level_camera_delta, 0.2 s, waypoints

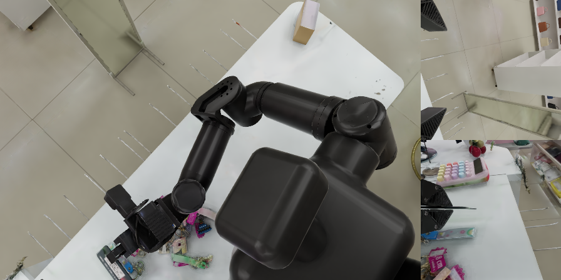R -266 925 -171, -56 69 -46, 53 73 44, 3. L -413 754 -206, -42 58 69, 86 1 51, 103. Camera 1007, 0 99 16, 100 0 0

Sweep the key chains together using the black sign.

R506529500500500499497
